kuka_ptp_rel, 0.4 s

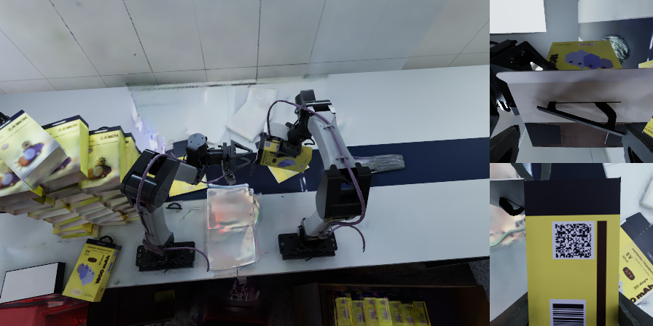R joints 1 90 79 -73 -25 -72, 294 -170 201, 8 42 -90, 97 -26 -3, 44. L joints -26 109 40 63 67 97, 284 -62 180, -5 -100 -4, 2 4 -100, 72. Camera -145 -22 968, 46 -3 -89, -8 -100 -1

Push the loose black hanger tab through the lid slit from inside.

R: PTP_REL {A1 0.00, A2 -0.07, A3 -0.09, A4 0.00, A5 -0.03, A6 0.00}
R: GRIP(33.4)
L: PTP_REL {A1 0.08, A2 0.15, A3 0.42, A4 -0.37, A5 0.67, A6 -0.16}
L: GRIP(72.3)
